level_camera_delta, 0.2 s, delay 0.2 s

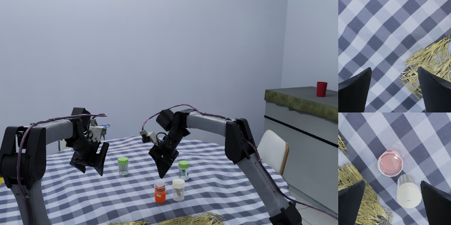R -22 542 1254, -50 86 12, 24 0 97, 83. L -277 488 1132, 23 73 65, 94 0 -34, 70. Camera 676, 0 23 97, 100 0 0

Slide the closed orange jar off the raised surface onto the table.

R499512497499500497500 L483487485503500499501
